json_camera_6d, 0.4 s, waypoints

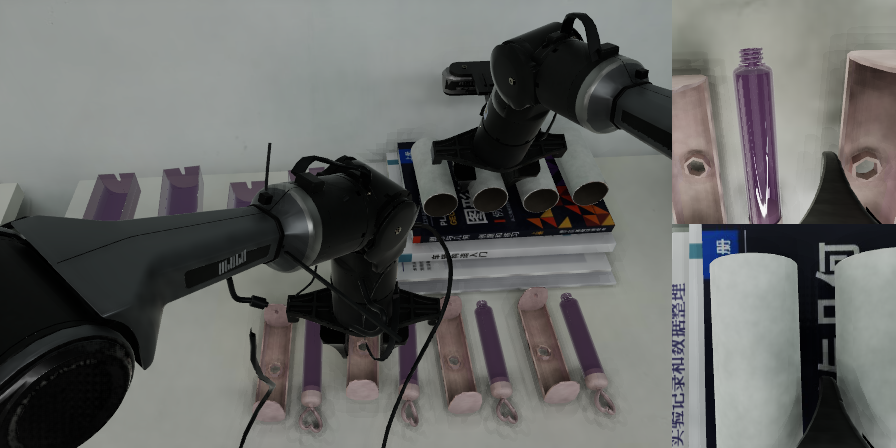R 181 -57 693, 3 38 93, 100 -5 -1, 43. L 29 126 596, 4 64 77, 100 1 -6, 32. Camera 565, -4 -67 -74
{"right": {"position": [0.181, -0.057, 0.693], "rotation": [-0.047, -0.925, 0.376, 0.999, -0.054, -0.007], "gripper": 0.043}, "left": {"position": [0.029, 0.126, 0.596], "rotation": [0.046, -0.772, 0.634, 0.998, 0.010, -0.060], "gripper": 0.032}}

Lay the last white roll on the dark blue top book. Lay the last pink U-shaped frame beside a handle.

{"right": {"position": [0.183, -0.061, 0.690], "rotation": [-0.051, -0.924, 0.378, 0.998, -0.059, -0.011], "gripper": 0.050}, "left": {"position": [0.033, 0.143, 0.616], "rotation": [0.051, -0.737, 0.674, 0.998, 0.008, -0.067], "gripper": 0.026}}
